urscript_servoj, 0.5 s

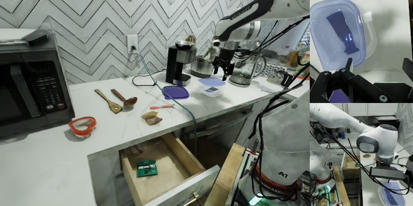R joints -44 -10 -2 -128 1 121 -100, 356 -359 142, 2 -4 -100, -80 60 -4, 87. Camera 137 527 468, 52 -67 -54, -77 -64 5
servoj([-0.7597, -0.1781, -0.0311, -2.2284, 0.0167, 2.1064, -1.7455])
rq_move(2)

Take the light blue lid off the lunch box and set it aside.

servoj([-0.8241, -0.0869, -0.0344, -2.1370, 0.0714, 2.1314, -1.9916])
rq_move(0)
